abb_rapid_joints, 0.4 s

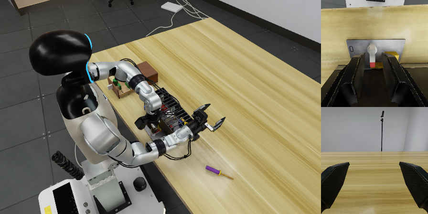R joints -23 -3 -5 31 5 -19 7, 437 -143 150, 98 9 17, 10 -100 -2, 78. L joints -70 19 -83 5 17 -7 -79, 212 -25 47, -5 1 -100, -3 100 1, 24. Camera -16 -480 790, 33 56 -76, 86 -51 0
T_ROB_R: MoveAbsJ [-23.2,-3.1,-5.3,31.3,4.6,-19.4,6.5], vmax, fine, tool0;
T_ROB_R: g_MoveTo 78.0;
T_ROB_L: MoveAbsJ [-69.7,19.0,-82.6,4.9,16.7,-7.0,-78.9], vmax, fine, tool0;
T_ROB_L: g_MoveTo 24.0;

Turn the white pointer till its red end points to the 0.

T_ROB_L: MoveAbsJ [-72.6,18.1,-87.9,7.3,16.3,-6.0,-73.2], vmax, fine, tool0;
T_ROB_L: g_MoveTo 22.0;
